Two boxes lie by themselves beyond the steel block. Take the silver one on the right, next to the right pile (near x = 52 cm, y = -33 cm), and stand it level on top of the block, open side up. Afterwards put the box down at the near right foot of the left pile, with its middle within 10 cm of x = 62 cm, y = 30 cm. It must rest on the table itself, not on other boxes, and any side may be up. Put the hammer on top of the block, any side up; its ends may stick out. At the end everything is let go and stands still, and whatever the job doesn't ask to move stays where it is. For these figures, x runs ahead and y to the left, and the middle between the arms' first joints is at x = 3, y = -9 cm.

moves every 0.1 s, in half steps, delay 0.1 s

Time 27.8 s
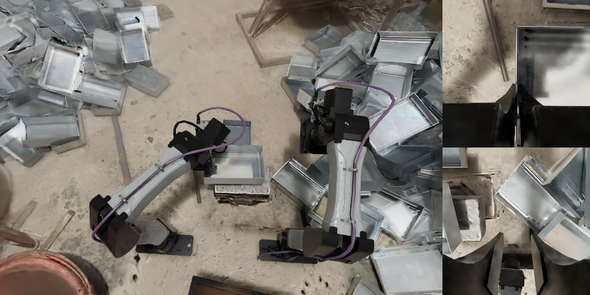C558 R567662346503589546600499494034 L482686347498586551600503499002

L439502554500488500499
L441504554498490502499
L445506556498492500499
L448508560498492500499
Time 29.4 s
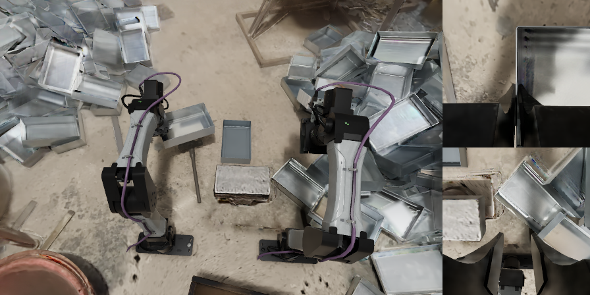C558 R567662346503589546600499494034 L438690383478586546593504536002

L448538564500490496499
L448542565500490496499
L448544564500490496499
L448544564500490498499
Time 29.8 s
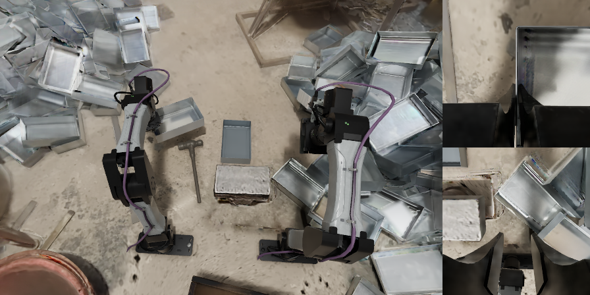C558 R567662346503589546600499494034 L428695392474586544590504544002

L448544564500488498499
L448546564500488498499
L446546562500488498499
L446548560500486496499
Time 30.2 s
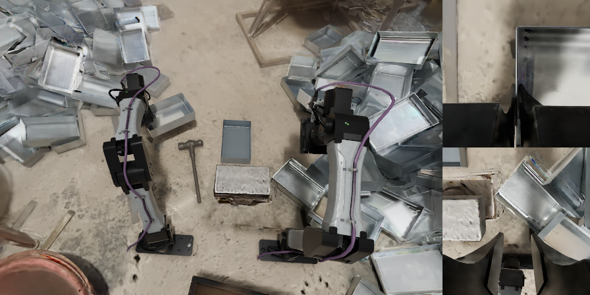C558 R567662346503589546600499494034 L418700402471586542586504550002

L444550558500484496499
L444552558498484496499
L447556554498484496499
L451562549496484496499
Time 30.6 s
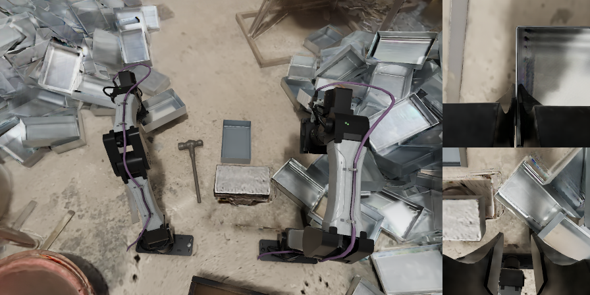C558 R567662346503589546600499494034 L408706412468585541582503556002

L461574534494486497499
L470578523494486497499
L483566510492490497499
L489560511496492496499
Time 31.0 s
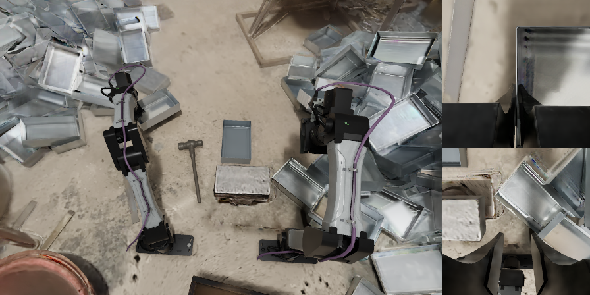C558 R567662346503589546600499494034 L401714417467586539579503561002

L491552513498494498499
L493550513500494500499
L493552509500494500499
L496550504498494498499
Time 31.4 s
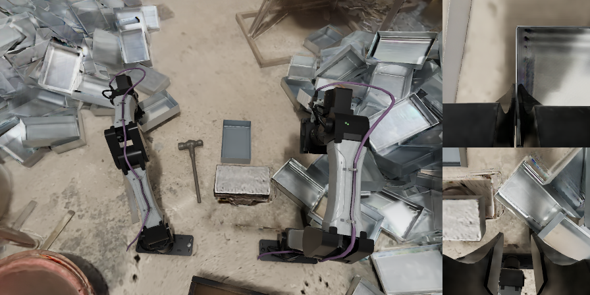C558 R567662346503589546600499494034 L400718419467586539579502562002

L498558496494494497499
L501564490492494497499
L501570488490494497499
L503572486490496497499
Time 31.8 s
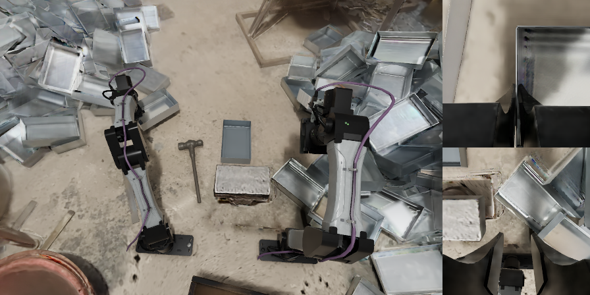C558 R567662346503589546600499494034 L400718421466584541578501562002

L503570488490496497499
L503564488490496497499
L501556490492496497499
L503552488492496497499
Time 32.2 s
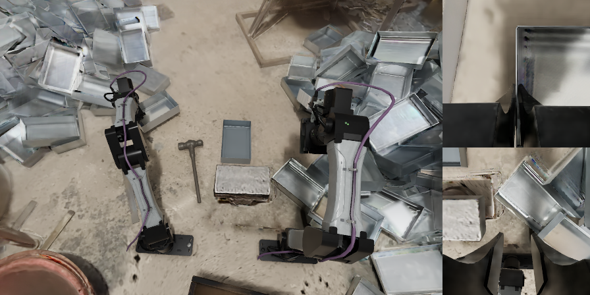C558 R567662346503589546600499494034 L400721421466585541578501562002

L503552486490496497499
L505550485490496497499
L503550486490496497499
L503546486490496497499
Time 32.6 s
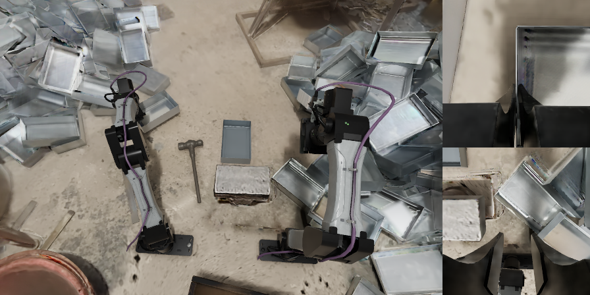C558 R567662346503589546600499494034 L399723421466585541578501562002

L503532488492496497499
L501514494
L502500496
L502500496
